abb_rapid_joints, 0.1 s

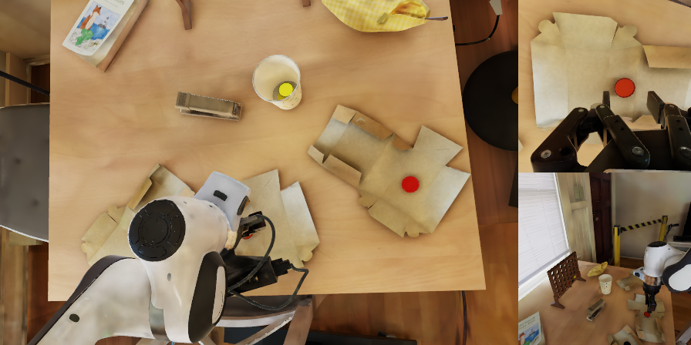R joints 15 12 -11 -147 7 158 -20, 442 31 60, -2 1 -100, -34 94 1, 50. Camera 459 -200 848, 12 24 -96, 2 -97 -24
MoveAbsJ [15.5,11.9,-10.7,-147.0,6.6,157.8,-20.5], vmax, fine, tool0;
g_MoveTo 49.5;

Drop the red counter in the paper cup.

MoveAbsJ [15.6,14.2,-10.0,-148.1,7.8,162.5,-20.2], vmax, fine, tool0;
g_MoveTo 49.1;
